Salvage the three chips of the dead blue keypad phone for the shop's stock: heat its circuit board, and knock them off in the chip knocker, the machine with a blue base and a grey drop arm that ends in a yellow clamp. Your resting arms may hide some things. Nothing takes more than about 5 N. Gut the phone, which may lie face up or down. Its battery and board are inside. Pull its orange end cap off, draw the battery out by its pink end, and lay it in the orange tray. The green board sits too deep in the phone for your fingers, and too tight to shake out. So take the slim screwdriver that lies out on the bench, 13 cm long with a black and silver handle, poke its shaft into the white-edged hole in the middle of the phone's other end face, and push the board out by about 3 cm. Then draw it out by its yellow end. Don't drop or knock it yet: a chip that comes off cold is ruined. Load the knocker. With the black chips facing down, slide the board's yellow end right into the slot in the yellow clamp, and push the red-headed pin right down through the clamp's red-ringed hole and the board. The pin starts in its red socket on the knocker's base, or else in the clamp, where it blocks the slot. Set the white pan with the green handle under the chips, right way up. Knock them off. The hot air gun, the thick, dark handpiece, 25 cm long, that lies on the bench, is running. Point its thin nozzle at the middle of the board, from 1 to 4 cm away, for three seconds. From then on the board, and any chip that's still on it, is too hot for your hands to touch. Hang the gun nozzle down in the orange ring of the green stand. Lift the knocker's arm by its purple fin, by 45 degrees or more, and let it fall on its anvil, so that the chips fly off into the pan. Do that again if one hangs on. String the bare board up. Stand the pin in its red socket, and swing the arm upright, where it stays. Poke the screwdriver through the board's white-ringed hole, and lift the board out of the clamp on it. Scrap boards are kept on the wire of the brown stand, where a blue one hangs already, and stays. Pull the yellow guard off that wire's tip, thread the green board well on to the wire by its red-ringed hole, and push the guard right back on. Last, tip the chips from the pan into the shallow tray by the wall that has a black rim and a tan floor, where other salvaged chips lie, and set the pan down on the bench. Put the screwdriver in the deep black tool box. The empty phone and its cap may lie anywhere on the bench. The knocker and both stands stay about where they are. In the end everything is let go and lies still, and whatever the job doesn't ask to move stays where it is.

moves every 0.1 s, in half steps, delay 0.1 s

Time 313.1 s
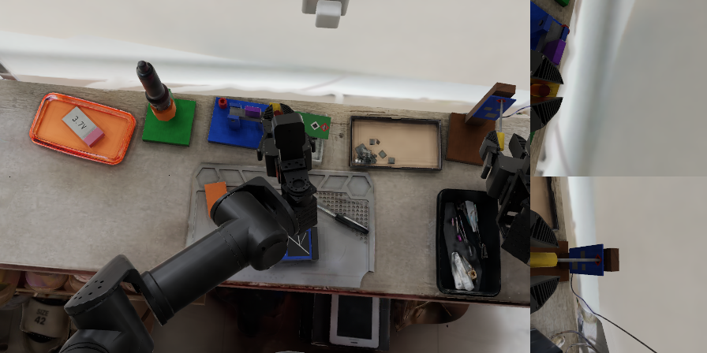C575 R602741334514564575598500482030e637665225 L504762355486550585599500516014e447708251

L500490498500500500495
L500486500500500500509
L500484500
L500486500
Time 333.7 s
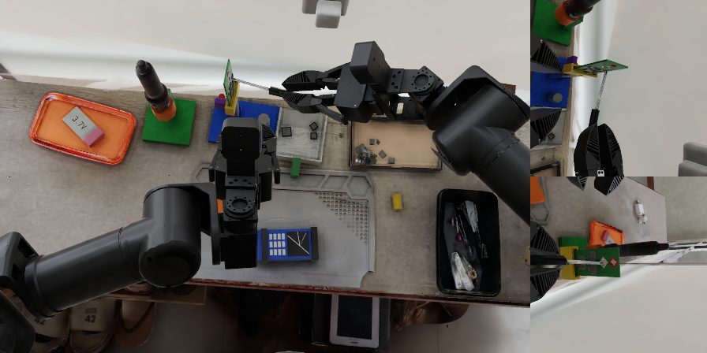C575 R507730351413546520523500597013e602679266 L492724332503562578600500496039e411692253

R488500503
R488502503
R484500505
R484500505
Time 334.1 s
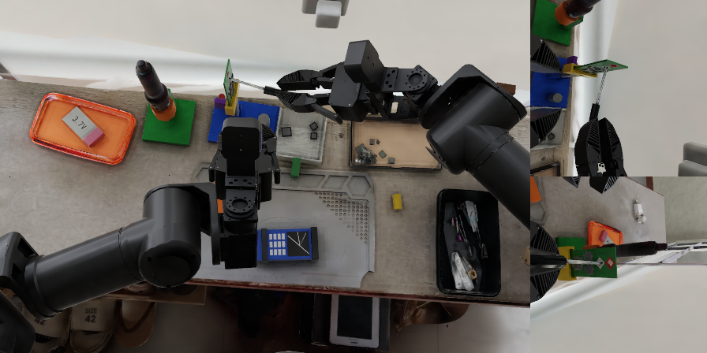C575 R505730351413546520523500597013e600679267 L492724332503562578600500496039e411692253

R484498505
R486498505
R484498505
R486498505
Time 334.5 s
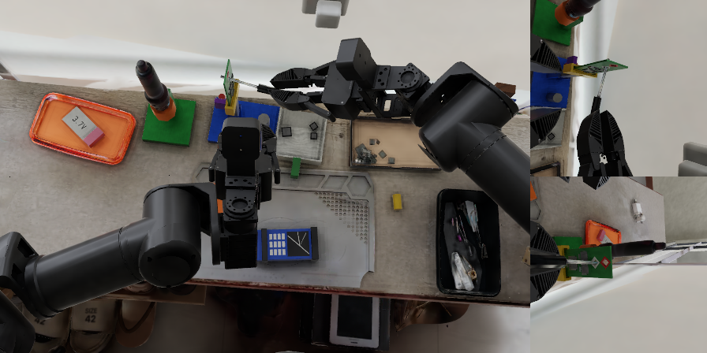C575 R502730352413546520523500597013e598679268 L492724332503562578600500496039e411692253

R492500502
hold
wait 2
R498482500
R498464500
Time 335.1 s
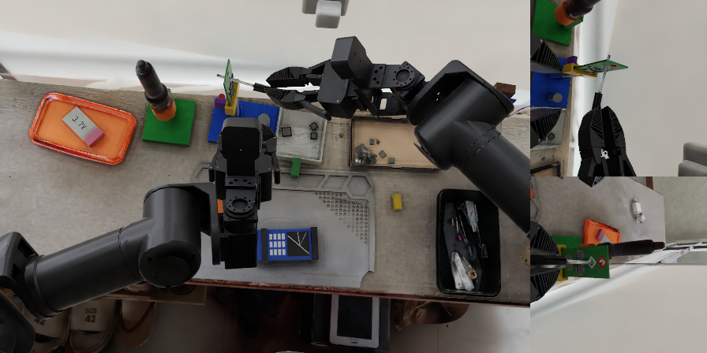C575 R501730352414546520523500597013e597679269 L492724332503562578600500496039e411692253

R496448500
R496442502
R510452493502510506490
R521464485505520512490
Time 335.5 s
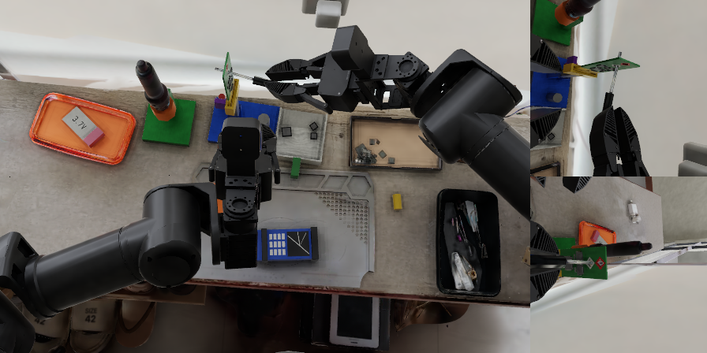C575 R501721352414546521524500597013e601677268 L492724332503562578600500496039e411692253

R534486468503528516490
R536494462505530518490
R545504457503528512490
R553510457500526506490
